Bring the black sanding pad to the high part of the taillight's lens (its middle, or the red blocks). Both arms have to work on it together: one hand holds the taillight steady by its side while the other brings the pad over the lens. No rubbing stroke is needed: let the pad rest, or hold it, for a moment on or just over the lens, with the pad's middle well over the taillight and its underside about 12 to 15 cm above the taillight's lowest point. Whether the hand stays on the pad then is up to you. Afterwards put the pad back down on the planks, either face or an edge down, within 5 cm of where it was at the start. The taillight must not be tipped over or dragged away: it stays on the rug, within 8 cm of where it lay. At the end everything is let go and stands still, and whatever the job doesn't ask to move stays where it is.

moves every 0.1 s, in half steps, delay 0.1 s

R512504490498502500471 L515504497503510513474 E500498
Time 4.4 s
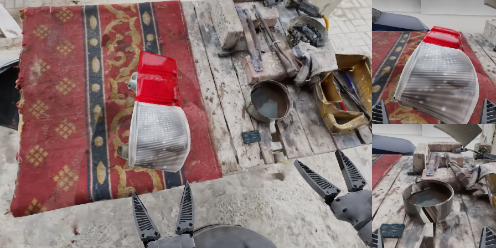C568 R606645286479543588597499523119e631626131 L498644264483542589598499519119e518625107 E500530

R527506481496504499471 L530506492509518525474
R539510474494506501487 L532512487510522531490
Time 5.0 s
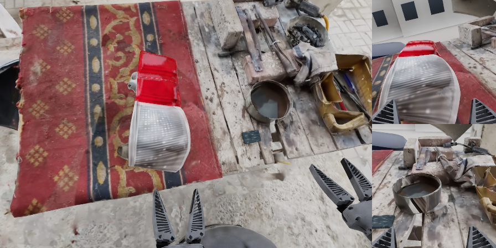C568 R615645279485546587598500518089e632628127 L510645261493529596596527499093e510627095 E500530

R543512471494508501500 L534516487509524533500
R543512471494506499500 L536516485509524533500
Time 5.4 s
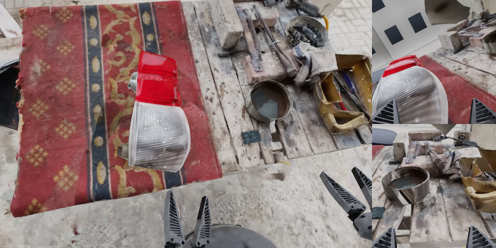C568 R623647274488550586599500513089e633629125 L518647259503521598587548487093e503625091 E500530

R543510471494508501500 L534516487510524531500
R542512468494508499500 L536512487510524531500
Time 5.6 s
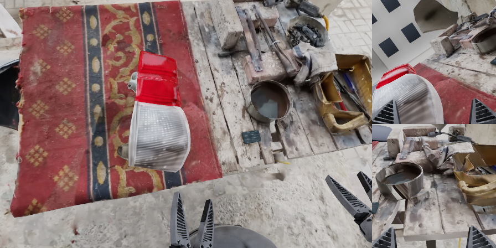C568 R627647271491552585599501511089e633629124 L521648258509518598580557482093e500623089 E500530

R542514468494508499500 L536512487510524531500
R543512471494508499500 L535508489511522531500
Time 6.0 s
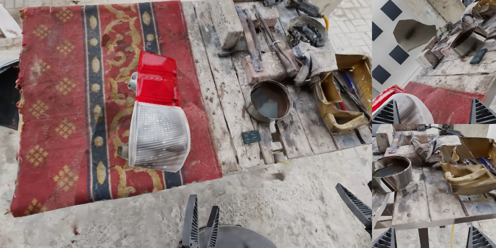C568 R634649266495554584600501506089e634630122 L530651255522515596562574475093e495620090 E500530

R546512469492508500500 L533504491511524531500
R546512469492508500500 L533504491511522531500
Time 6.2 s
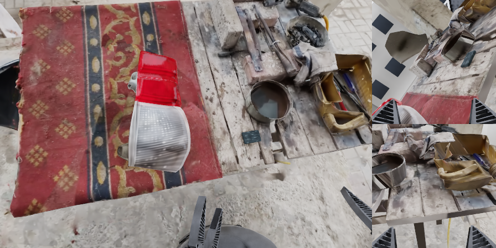C568 R639649263497557582600501503089e634630121 L533652254529514595552581473093e493618092 E500530

R541510470494506499500 L535504491511522531500
R541510470494506499500 L535504491511522531500
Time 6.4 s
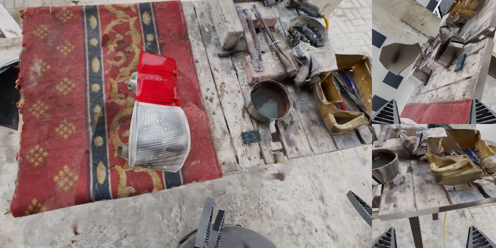C568 R642650260498557582600501501089e635631120 L538653253534514593540587472093e491615093 E500530

R544512469492508500500 L532502493511522531500
R540512468490508500500e405470503 L533504491511524531500
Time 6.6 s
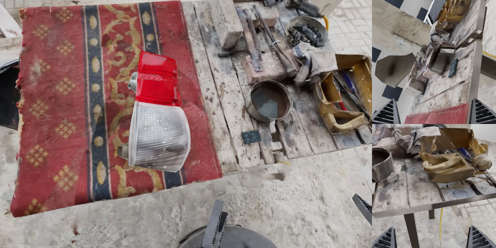C568 R648650258502558582600500498089e632631118 L541654252540514590528592473093e490613096 E500530

R530512468489506502500e410468511 L532502493512524529500
R513504478491504504500e433472514 L517498498508514518500
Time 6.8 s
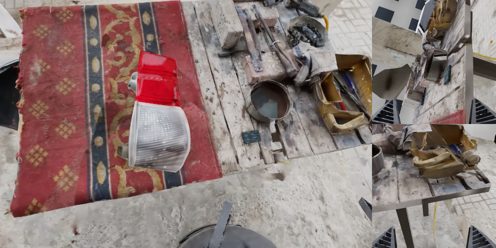C568 R652652255504560580600499496089e626629118 L545655251546516587516595474093e488611098 E500530

R513504480493504505500e459480511 L515498499507510516500
R511502486 L522504495506512518500
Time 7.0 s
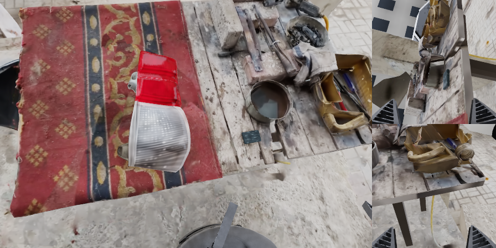C568 R653652253504562578600500495089e622627119 L546654250548516586510597476093e488610099 E500530

R520504486496504501500 L522502495506514518500
R519504488e487494503 L513500497506510512500
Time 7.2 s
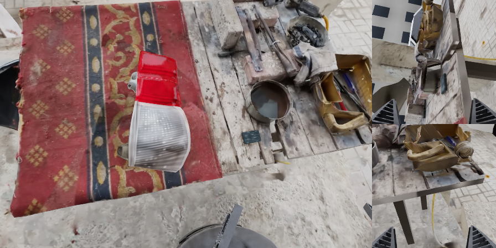C568 R655652251505563578600500494089e621626119 L549655250551518584503597478093e487609101 E500530

R508502493 L511500498504508511500
R512502494 L513504497504508511500
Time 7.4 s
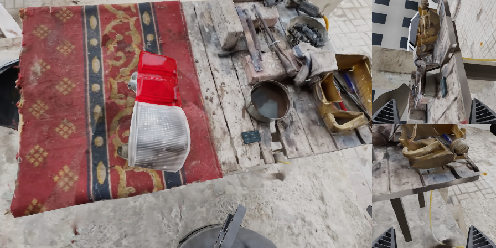C568 R655653251504563577600501494089e620626120 L550655249553518583499598479093e487608102 E500530

R516502491498504500500 L513502497504508511500
R519504490 L513502497504508511500
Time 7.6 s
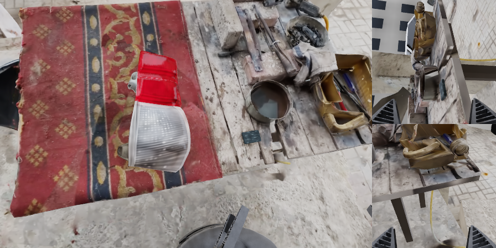C568 R657653250505564577600500493089e620626120 L551656249554519582495598480093e487607103 E500530

R512504490 L511502496504508511500
R514502493 L511500496504508509500
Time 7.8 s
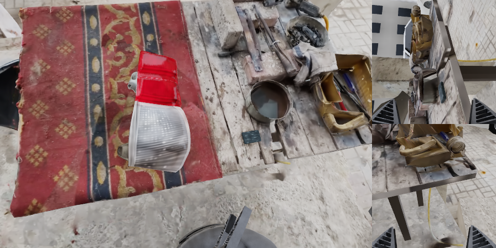C568 R657653250505564577600501493089e620626119 L553656249556520581491598482093e486606103 E500530

R512502492e491496502 L507500497503504505500
R509504496e489494502
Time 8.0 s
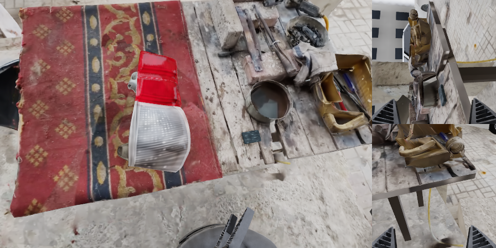C568 R659653249506564577600501492089e619626119 L553656248557520580489598483093e486606104 E500530

R500502500
hold
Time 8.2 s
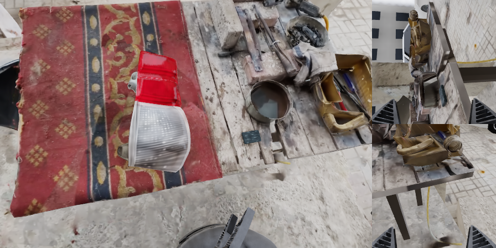C568 R658653249505564577600501492089e619626119 L553656248557520580489598483093e486606104 E500530

B504503504
B507506507
B511509510
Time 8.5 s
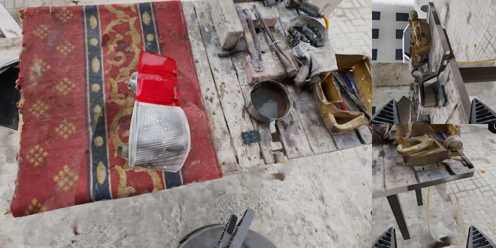C568 R658653249505564577600501492089e618626120 L553656248556520580489598483093e486606104 E500530

B515512512
B517513513
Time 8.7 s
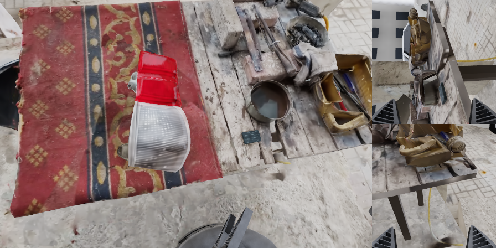C568 R656653251504564577600501494089e618625121 L551656249556520581489598483093e485606104 E500530

B518514513
B518514513
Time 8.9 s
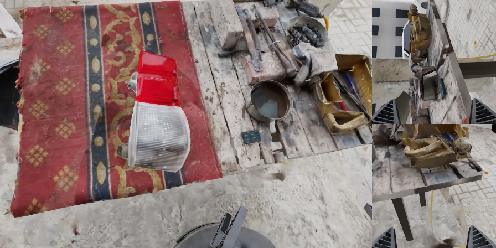C568 R653653254504564577600501495089e616625123 L548656250555520581489598483093e484606104 E500530

B518514513
B518514513
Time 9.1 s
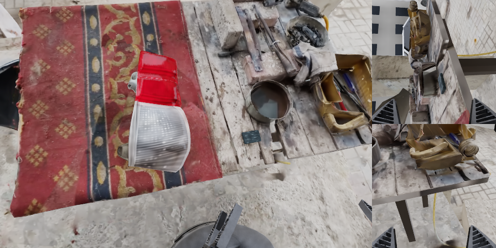C568 R649653256503564577600501496089e614625125 L544656251553520582489598483093e483606104 E500530

B518514513
B518514512
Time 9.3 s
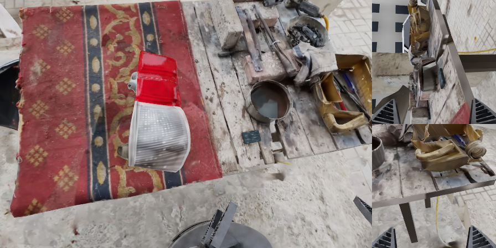C568 R646653259502564577600501497089e613625127 L541656252552520583489598483093e481606105 E500530

B518514513
B518514512
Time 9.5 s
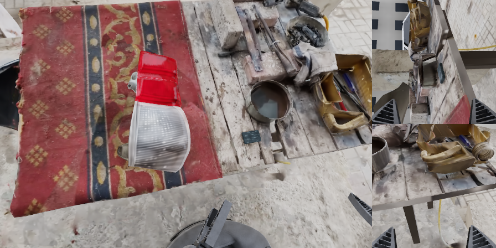C568 R643653261501564577600501499089e611625129 L538656253551520583490598482093e480606105 E500530

B518514513
B518514513
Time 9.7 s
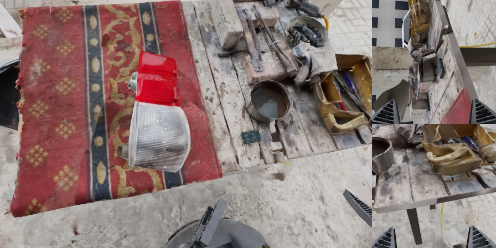C568 R639653263500564577600501500089e609625131 L534656255550520584490598482093e479606105 E500530

B518514513
B518514513
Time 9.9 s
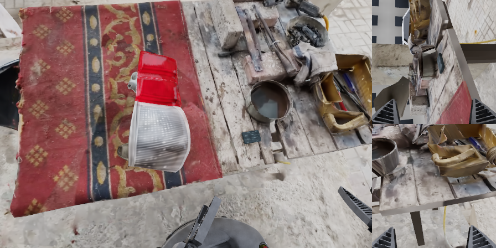C568 R636653266499564577600501501089e608625133 L531656255549520585490598482093e477606106 E500530

B518514513
B518514513
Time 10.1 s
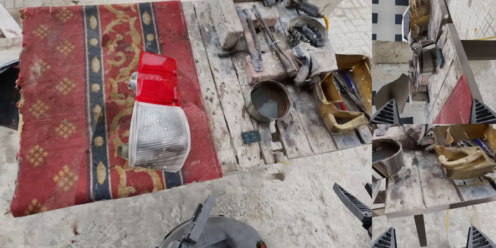C568 R632653268498564577600501502089e606625135 L528656256548520585490598482093e476606106 E500530

B518514513
B518514513
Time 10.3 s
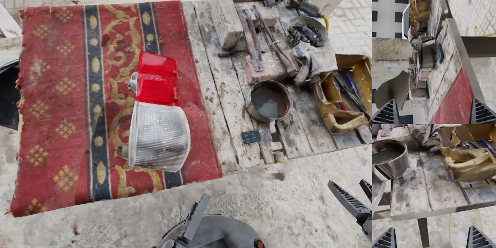C568 R629653270497564577600501504089e604625137 L524656257547520586491598482093e474606106 E500530

B518514513
B518514513
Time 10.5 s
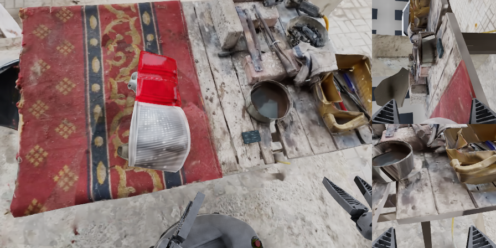C568 R625653272496564577600501505089e602625139 L521656258546520586491598482093e473606106 E500530

B518514513
B518514512
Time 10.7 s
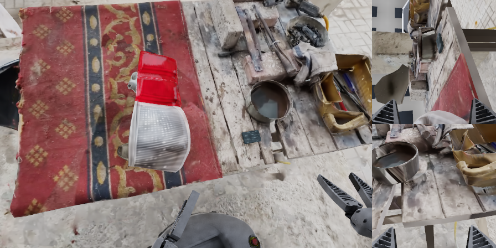C568 R622653274495564577600501506089e600625140 L518656259545520587491598482093e471606106 E500530

B518514512
B518514512
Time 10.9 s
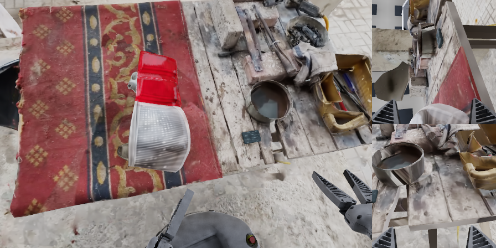C568 R618653276494564577600501507089e598625142 L514656260544520588491598482093e470606107 E500530

B518514513
B518514513
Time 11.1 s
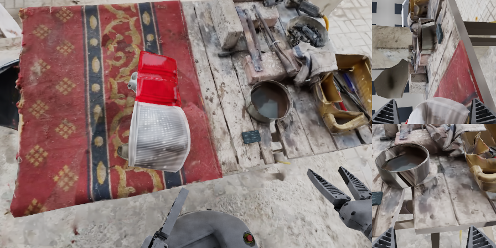C568 R615653278493564576600501509089e597625144 L511656260543520588492598481093e469606107 E500530

B518514513
B518514513
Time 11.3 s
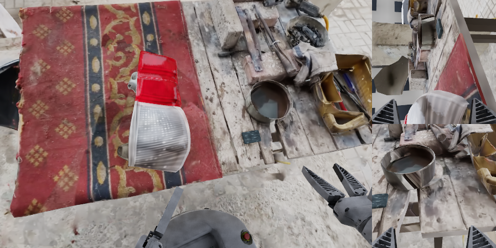C568 R611653280492564576600501510089e595625146 L508656261542520589492598481093e467606107 E500530

B518514513
B518514513
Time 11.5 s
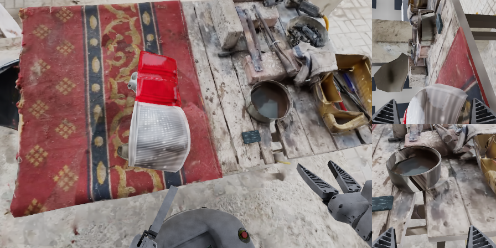C568 R607653282491564576599501511089e593625147 L504656262540520589492598481093e466606107 E500530

B519513513
B519513513
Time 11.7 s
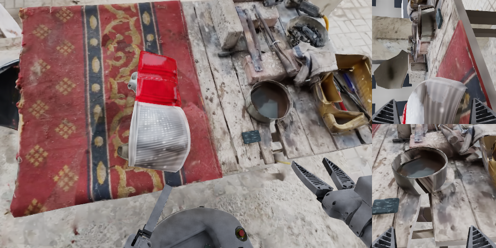C568 R604653284490564576599501513089e591625149 L501656262539520590492598481093e464606107 E500530

B519513513
B518514513
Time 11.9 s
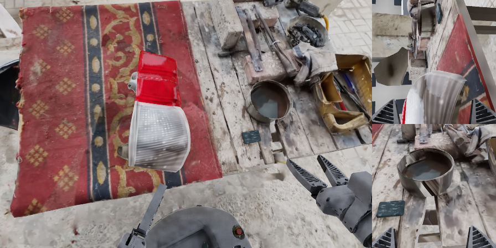C568 R600653286489564576599501514089e589625151 L497656263538520590492598481093e463606107 E500530

B518514512
B518514512
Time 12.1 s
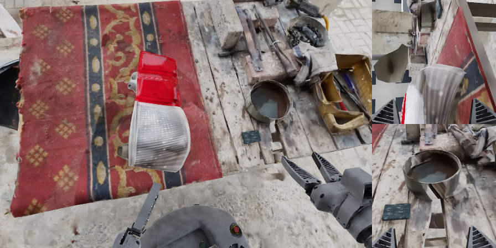C568 R596653288488564576599501515089e587625153 L494656263537520591493598481093e461606107 E500530

B518514513
B518514513
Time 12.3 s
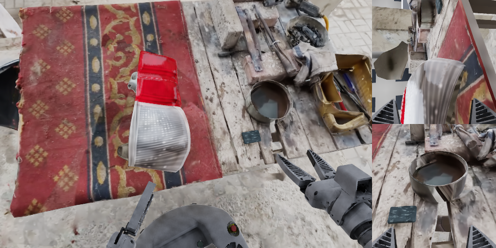C568 R592653290487564576599501516089e585625154 L490656264536520591493598481093e460606107 E500530

B518514513
B518513513
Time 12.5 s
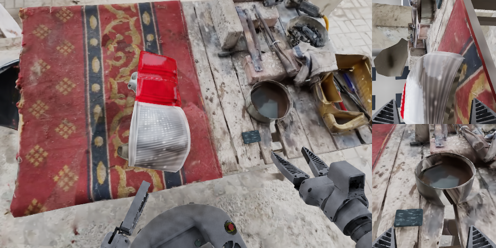C568 R589653291486564576598501518089e583625156 L487656264535520592493598481093e458606107 E500530

B518513513
B519513513
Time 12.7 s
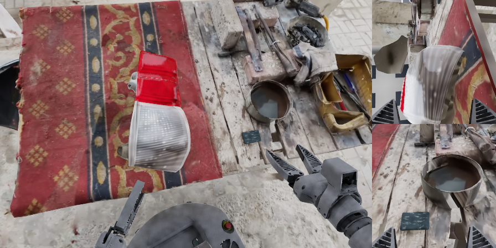C568 R585653293485564575598501519089e581625157 L484656264533520592493598481093e457606107 E500530

B519514513
B515511509
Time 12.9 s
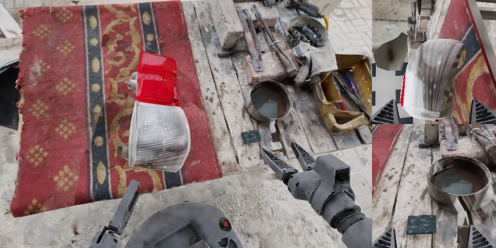C568 R581653295484564575598501520089e579625159 L480656265532520592494598481093e456606108 E500530

B511508505
B507505502
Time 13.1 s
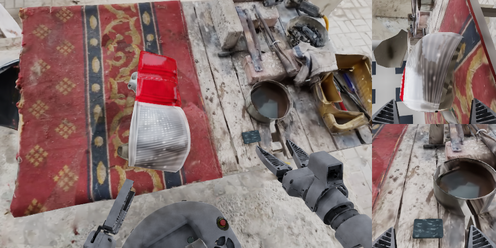C568 R578653296484564575598501521089e577625160 L478656265532520593494598481093e454606108 E500530

hold
hold
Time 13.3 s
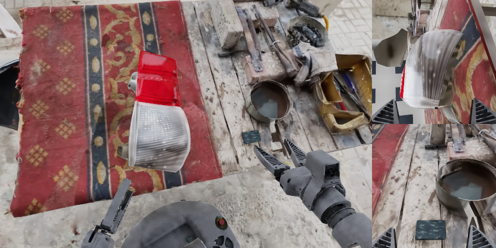C568 R578653296484564575598501521089e576625160 L477656265532520593494598481093e454606108 E500530

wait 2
R496524516498502499500 L502506522
R490550534 L503512543500502500500
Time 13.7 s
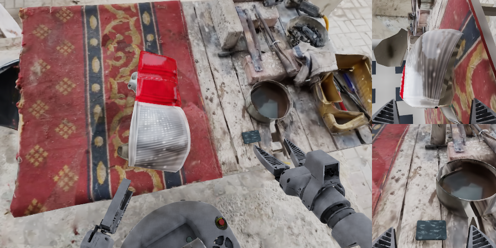C568 R579655297485565575598500520089e575625161 L477657266531521593494598480093e454606110 E500530

R479544529 L504502541
R479542529 L509496546
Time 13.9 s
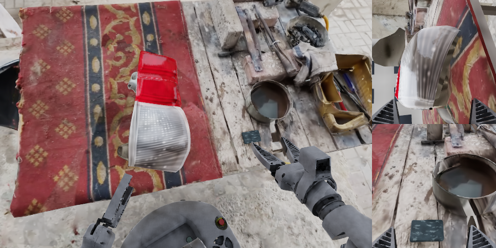C568 R577660300485565575598500519089e573623161 L477658271532521593494598480093e455605115 E500530

R481546533 L512504548
R480546532 L512502548
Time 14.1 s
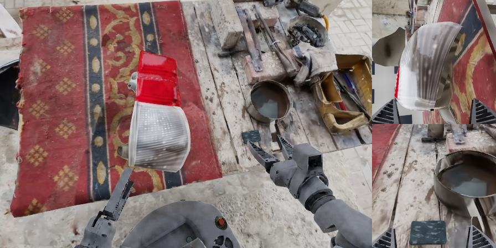C568 R577665304485565575598500519089e571622162 L478660275532521592493598480093e456605120 E500530

R483536527e513506514 L512498544
R487526523e523512513 L515498538
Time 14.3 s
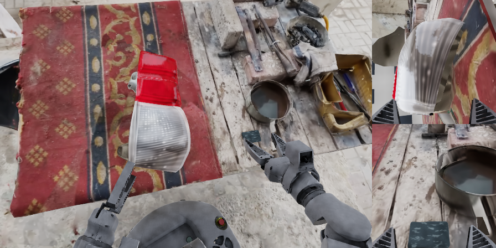C568 R574669307484564575598501520089e571622164 L478660279532521593494598480093e458604125 E500530

R500526516 L516498532
R499524511 L513498526
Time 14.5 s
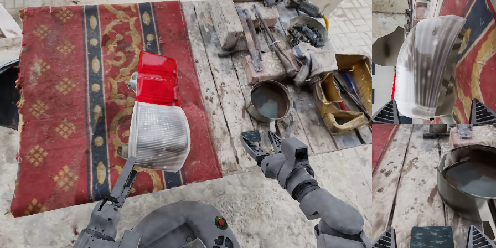C568 R574671308485565575598500520089e573623165 L479661282532521593494598480093e459603128 E500530

R498514508 L510496515
R495506509e520510505 L508496514
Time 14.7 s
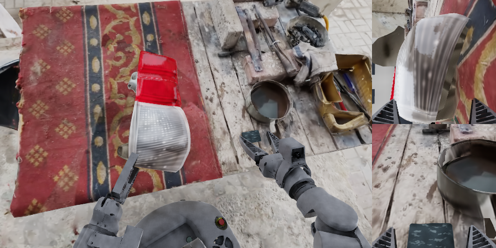C568 R574673309485565575598500520089e573623165 L480661284532521593494598480093e460602131 E500530

R496508507e525514505 L508500514
R503516502 L510500515
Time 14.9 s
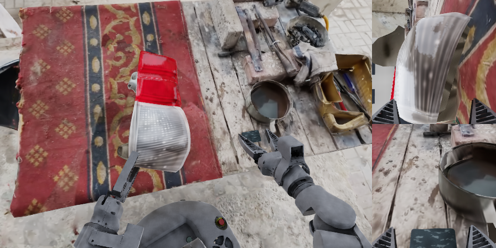C568 R574672311484564575598501520089e575624166 L480661285532521593494598480093e461602132 E500530

R502518501 L510498515
R495514504 L508498514
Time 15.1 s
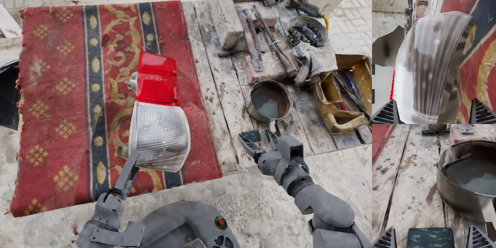C568 R574674311485565575598500520089e576624166 L481661286532521593494598480093e462601134 E500530

R499510506 L509498512
R497504505e514508503 L508498507
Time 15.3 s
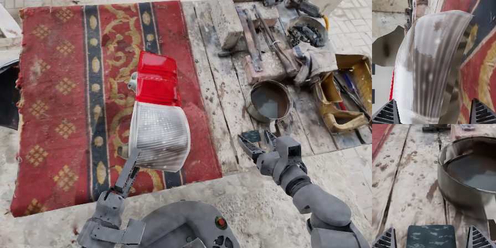C568 R574676311485565574598500520089e576624167 L481662287532521593494598480093e462601136 E500530

Re515508502 L505498503
R502504497 L504498500
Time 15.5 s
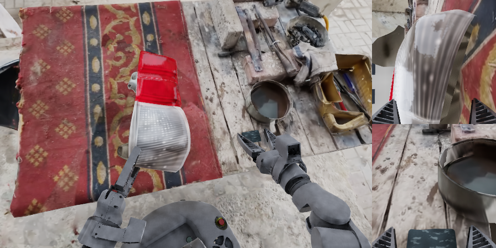C568 R574675312485564575598500520089e577625167 L481661287532520593494598481093e462600136 E500530

R500506496 L504498500
R496504495 L504498500
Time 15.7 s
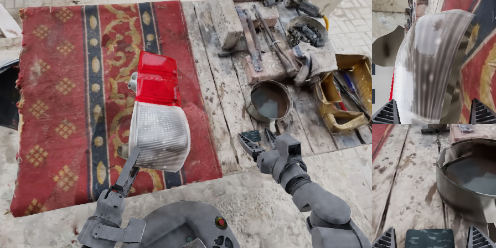C568 R574675312485564575598500520089e577625167 L481661287532520593494598481093e462600136 E500530

R496504495 L504500500
R499504497
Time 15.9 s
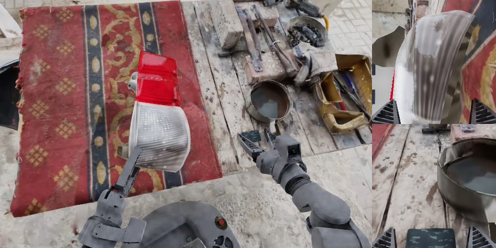C568 R574675312485565575598500520089e577625167 L481661287532520593494598481093e462600136 E500530

hold
hold
